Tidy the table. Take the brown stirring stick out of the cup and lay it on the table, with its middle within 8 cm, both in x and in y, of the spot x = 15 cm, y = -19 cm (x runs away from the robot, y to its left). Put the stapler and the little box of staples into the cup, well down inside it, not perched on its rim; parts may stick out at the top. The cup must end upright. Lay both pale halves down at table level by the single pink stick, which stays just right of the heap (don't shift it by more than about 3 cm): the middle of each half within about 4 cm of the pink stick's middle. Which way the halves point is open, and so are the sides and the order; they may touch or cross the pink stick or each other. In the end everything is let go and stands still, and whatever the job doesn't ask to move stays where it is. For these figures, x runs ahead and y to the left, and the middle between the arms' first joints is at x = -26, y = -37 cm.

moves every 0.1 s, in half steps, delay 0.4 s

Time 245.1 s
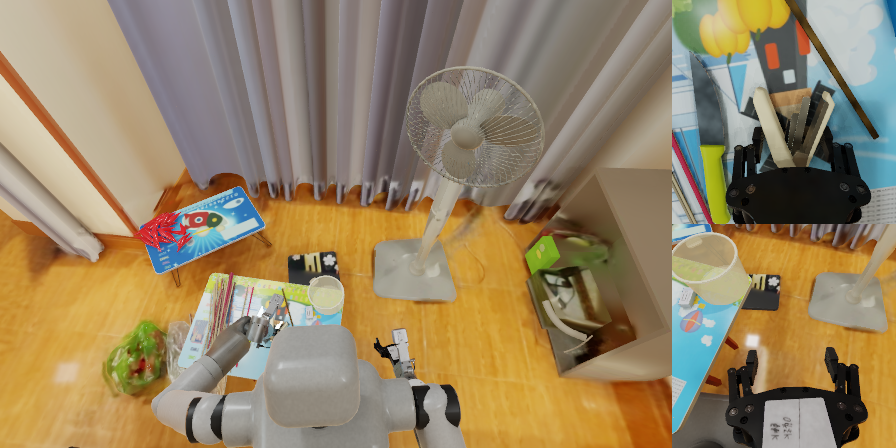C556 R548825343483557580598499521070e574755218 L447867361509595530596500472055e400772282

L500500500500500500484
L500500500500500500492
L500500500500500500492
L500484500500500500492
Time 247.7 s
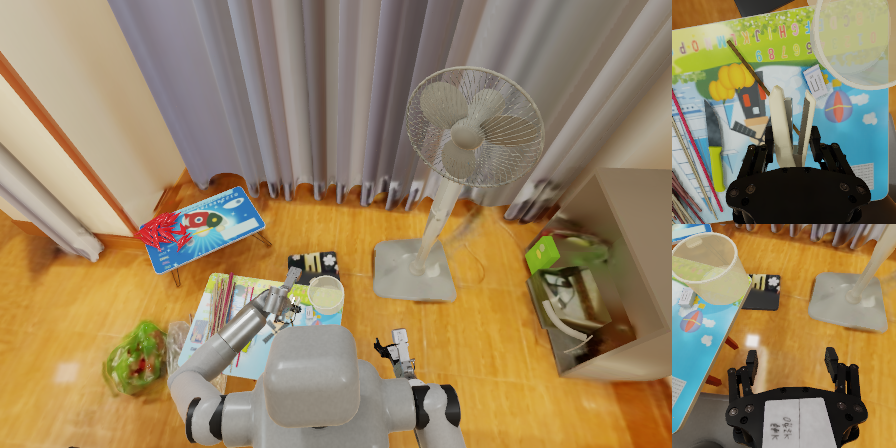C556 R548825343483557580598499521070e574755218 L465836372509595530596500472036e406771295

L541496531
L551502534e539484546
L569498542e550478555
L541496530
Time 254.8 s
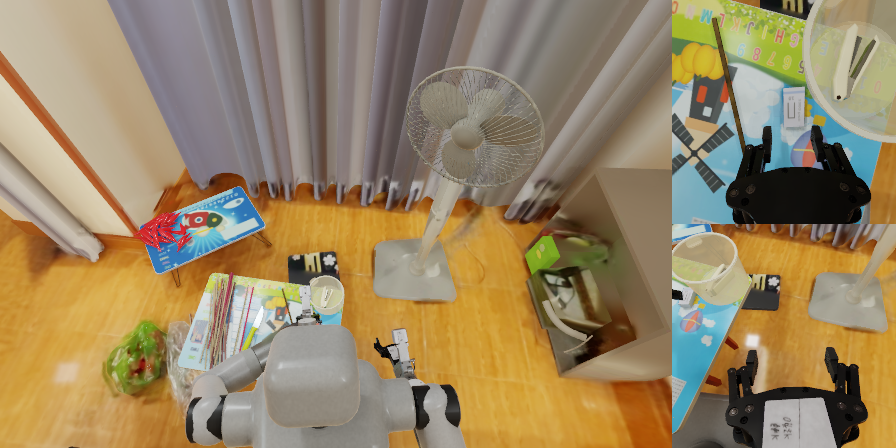C556 R548825343483557580598499521070e574755218 L479856372493585553599500513041e421779294

L497522512
L499512506
L500506504
L501502503500500500492
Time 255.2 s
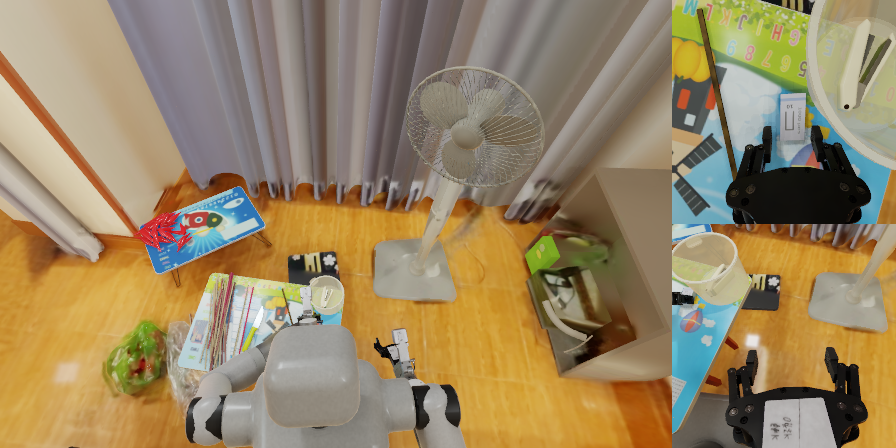C556 R548825343483557580598499521070e574755218 L479864375493585553599499515041e425780295

L501500503500500500492
L499498502500500500484
L499498502500500500484
L499500502500500500484
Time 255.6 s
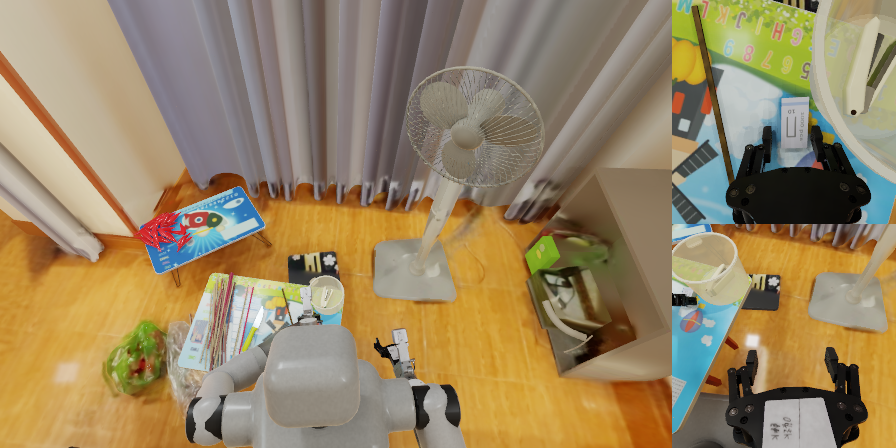C556 R548825343483557580598499521070e574755218 L479867376492585553599500515040e427780296

L499500502500500500484
L499500502500500500492
L500500500500500500492
L497484492500500500492
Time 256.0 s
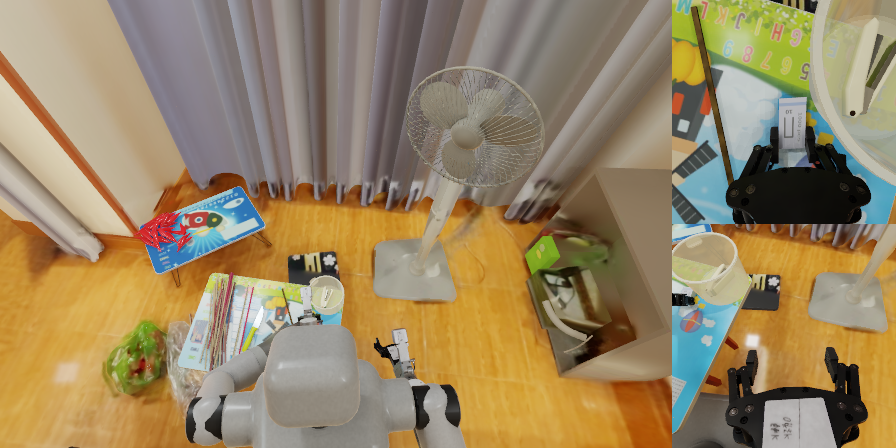C556 R548825343483557580598499521070e574755218 L479867376492585553599500515026e427780296

L494468484
L489448475
L486438472
L489442475e474504466
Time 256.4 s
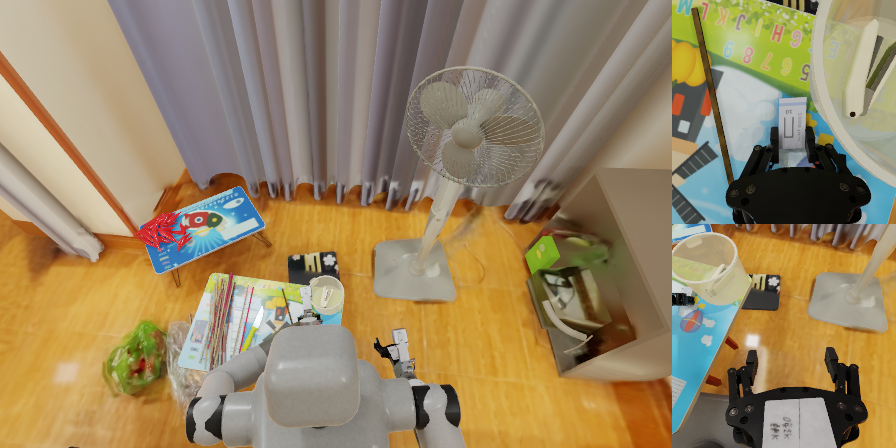C556 R548825343483557580598499521070e574755218 L479866376492585553599500515026e426779296

L491452481e484506468
L493476486
L495492496
L496502498
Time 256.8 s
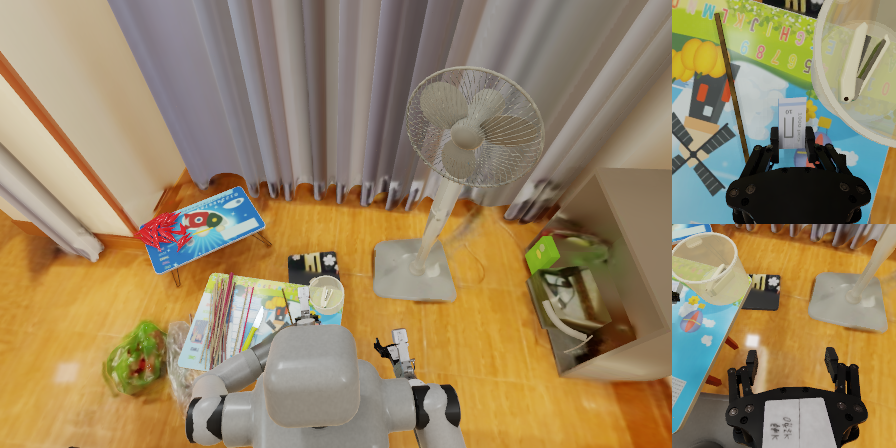C556 R548825343483557580598499521070e574755218 L477856372492585553599500515026e420779293

hold
hold
hold
hold
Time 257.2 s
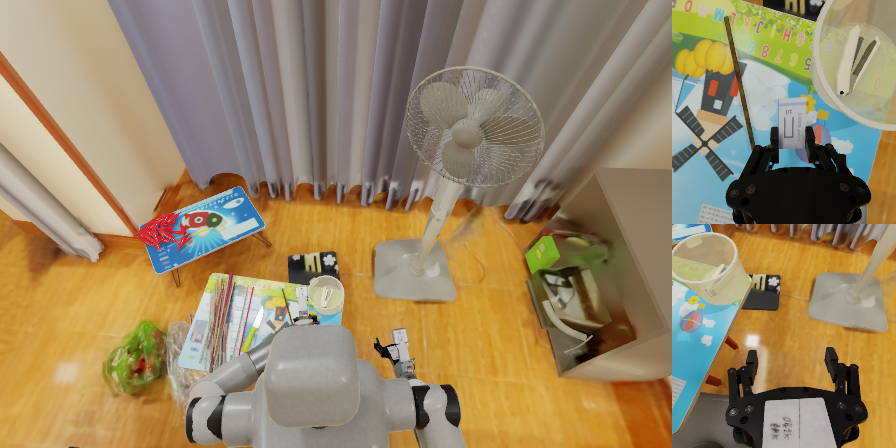C556 R548825343483557580598499521070e574755218 L477851370493585553599499515026e419780289

L496472498497504501490
L495446496495508502490
L506414511494514499490
L516398523492516499490
L529424548495514498490e526496536
L542462563495512498490e548498546
L550486560493510497490
L550488564494512499490
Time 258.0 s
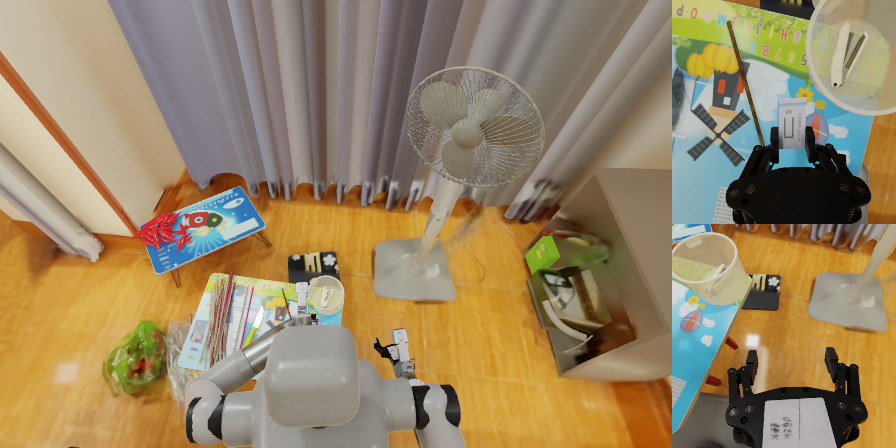C556 R548825343483557580598499521070e574755218 L477841369495588547600501508026e417778291

L550492564494512499490
L550494564494512499490
L532496541496506498490
L531508538497506501490
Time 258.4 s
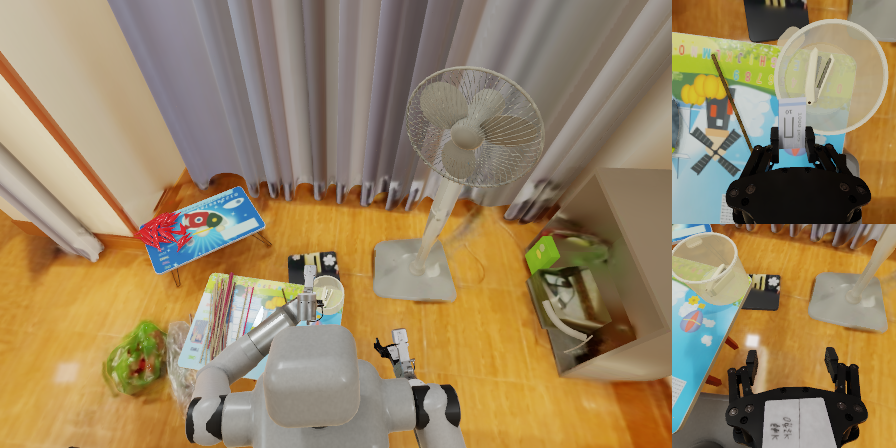C556 R548825343483557580598499521070e574755218 L484834379500590543600501499026e423776300

L538526543496508500490
L531516534496508500490
L510530516
L506552507
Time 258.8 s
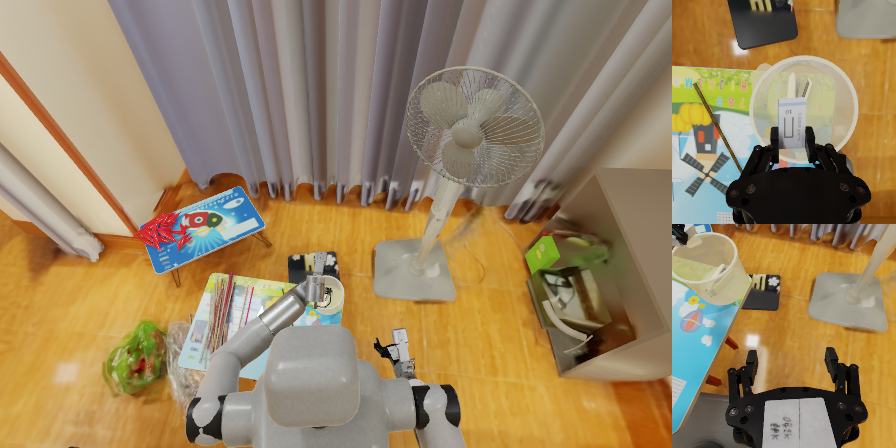C556 R548825343483557580598499521070e574755218 L492833390503592540600500492026e432772310

L503564499
L503556497
L503544497
L503530499e505492509
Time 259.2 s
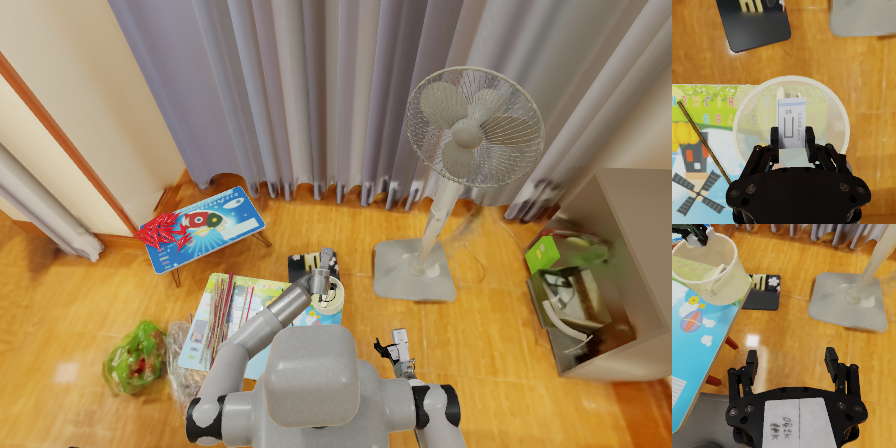C556 R548825343483557580598499521070e574755218 L496839395505593538599499489026e437769315

L504524500e504492511
L501520503
L503520499
L504516500
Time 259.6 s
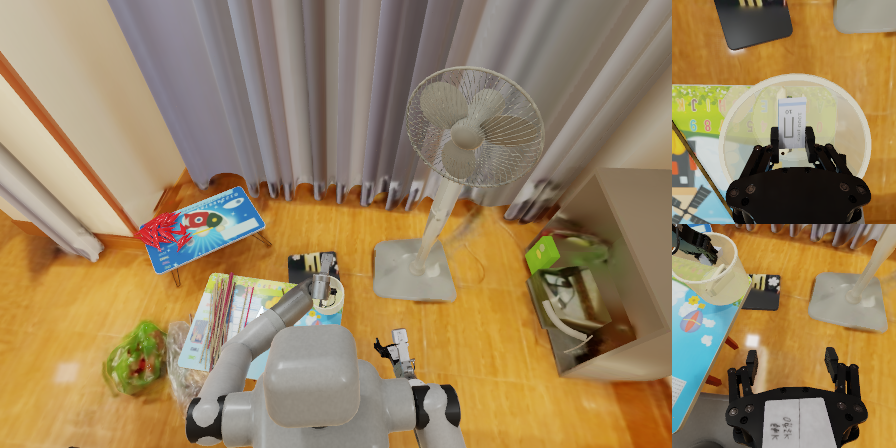C556 R548825343483557580598499521070e574755218 L496849395504593537599500489026e440769315

L504514500
L503512499
L504512500
L504512500
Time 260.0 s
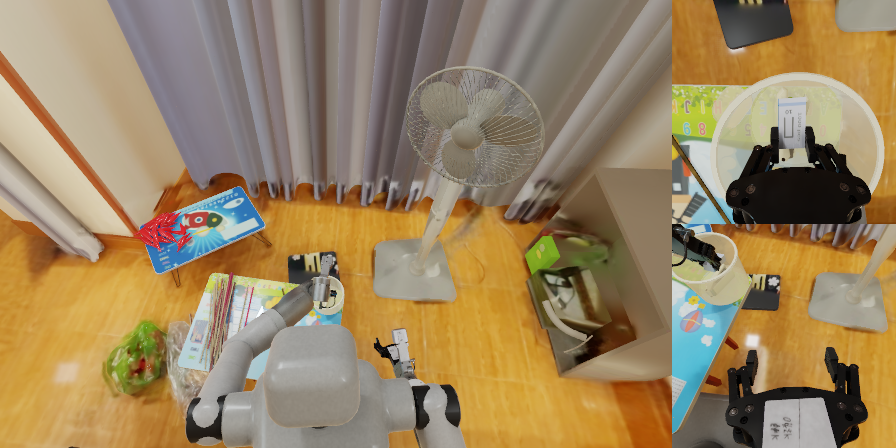C556 R548825343483557580598499521070e574755218 L496854395504593537599500489026e441768316

L504508500502500501516
L504502500502500501516
L505502498500500500513e499492508
Le496492509
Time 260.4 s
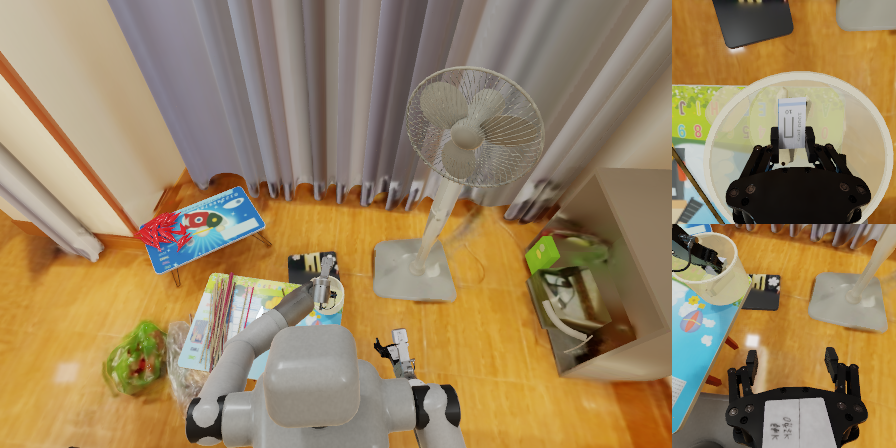C556 R548825343483557580598499521070e574755218 L496856395504593537599500489026e442768316

L497498503
L497500503
hold
hold
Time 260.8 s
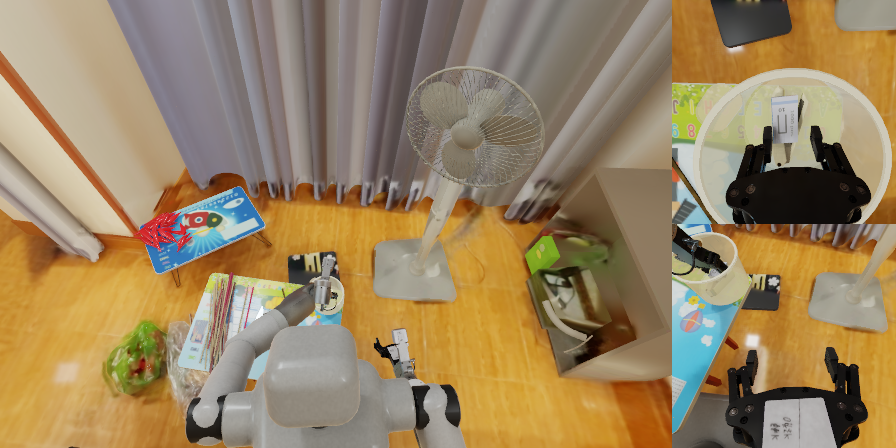C556 R548825343483557580598499521070e574755218 L497857394505593537599499490040e442768317

L504498500
hold
hold
hold
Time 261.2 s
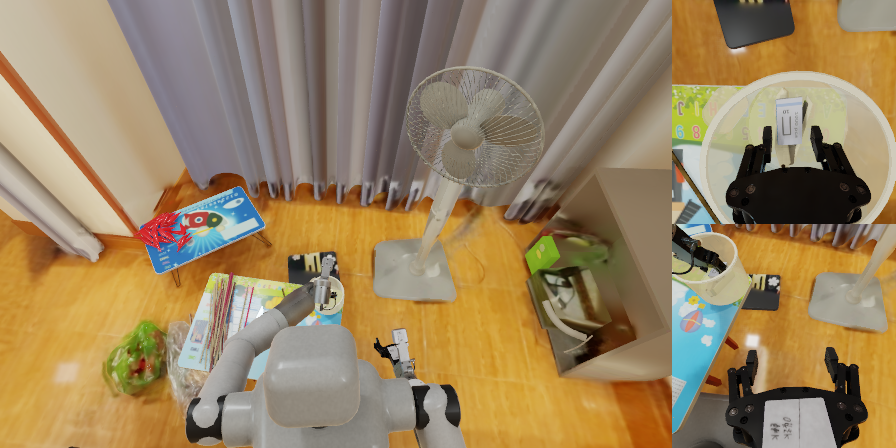C556 R548825343483557580598499521070e574755218 L496857395504593538599500490040e442767317

hold
L500476500
L500452500
L498420504501500498510
L497402503501500498510
L496392498503500499507
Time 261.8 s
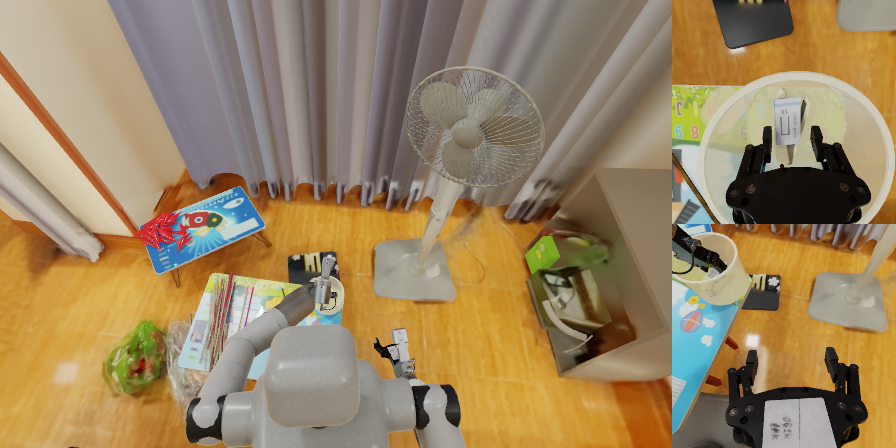C556 R548825343483557580598499521070e574755218 L496857395504593537599500489040e442767318

L495392491
L488404468
L479416449
L479440444
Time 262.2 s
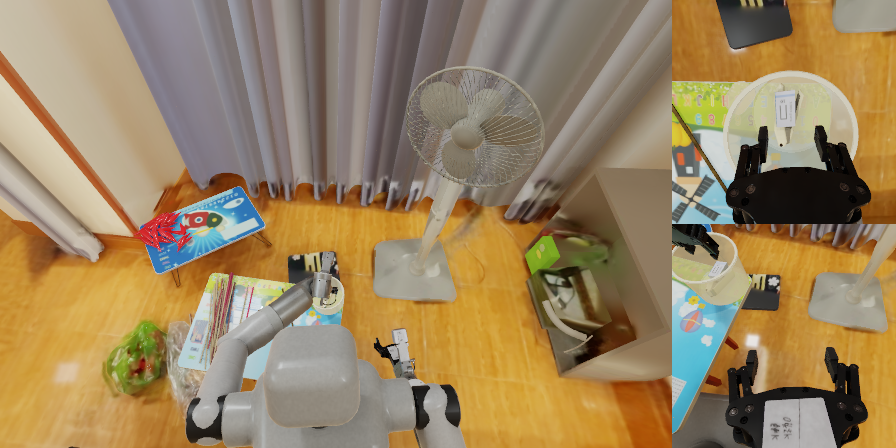C556 R548825343483557580598499521070e574755218 L496841394504593537599500489049e436767317

L483452455e423438535
L482474481
L483488503505502504500
L493500501
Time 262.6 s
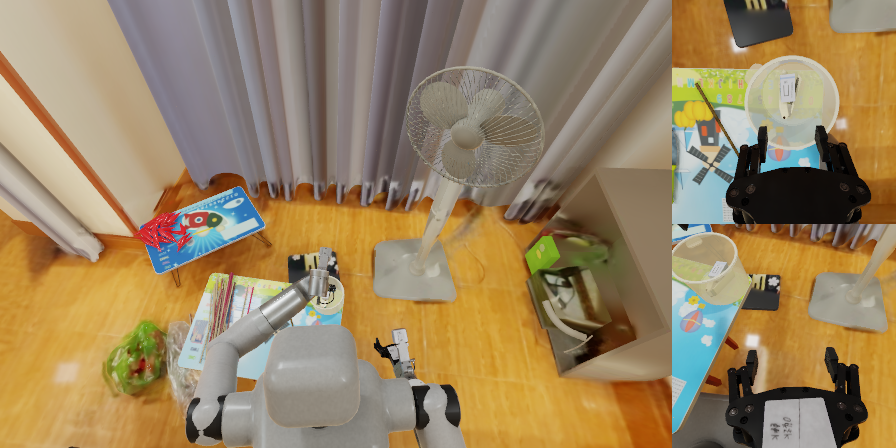C556 R548825343483557580598499521070e574755218 L494823386504593537599500489050e428767316

L496500500
hold
hold
hold
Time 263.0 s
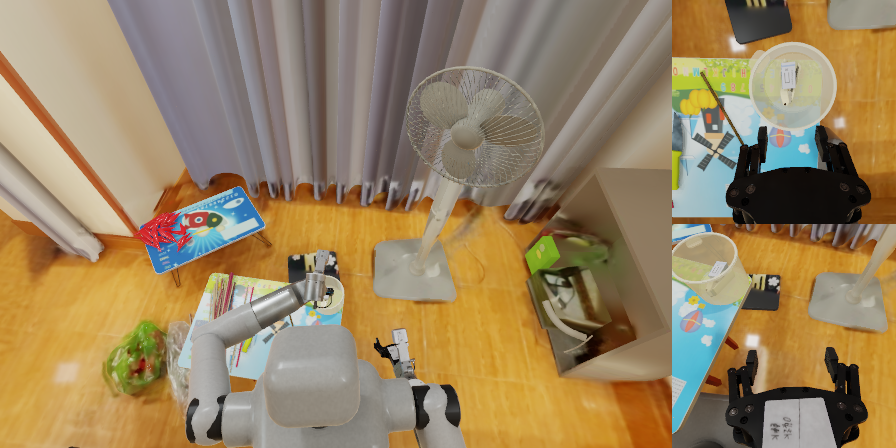C556 R548825343483557580598499521070e574755218 L493818382505593538599500489050e420760320

hold
hold
hold
hold
hold
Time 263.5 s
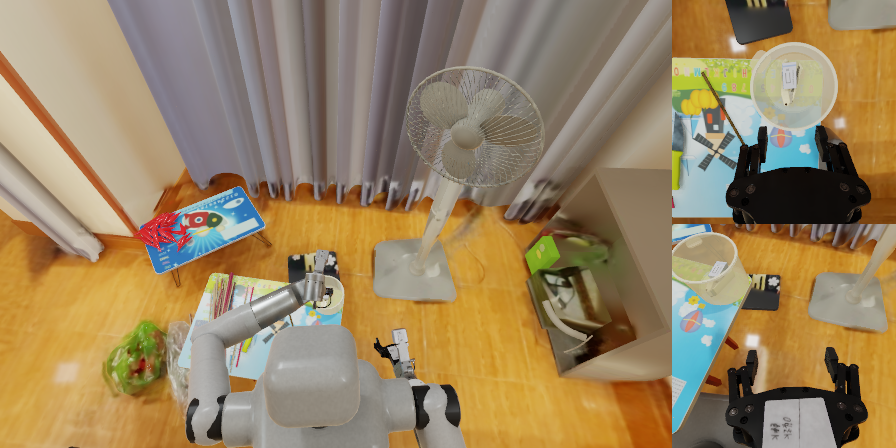C556 R548825343483557580598499521070e574755218 L492818382504592538599500489050e420760320

hold
hold
hold
hold
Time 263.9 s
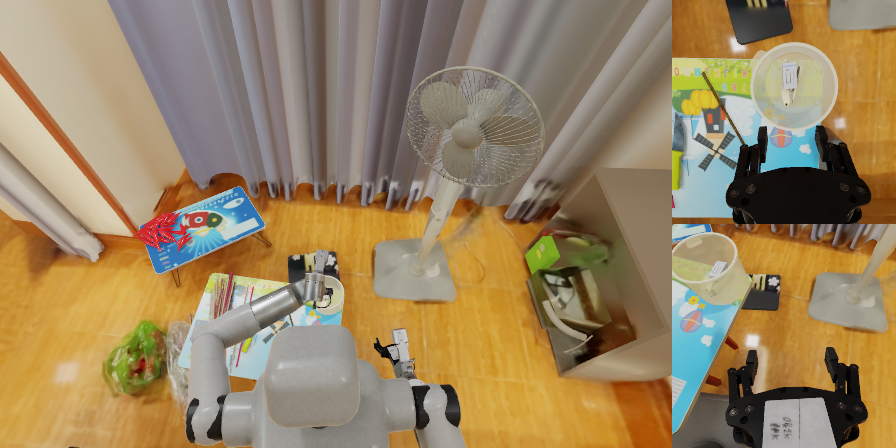C556 R548825343483557580598499521070e574755218 L492818382504592538599500489050e420760320

done
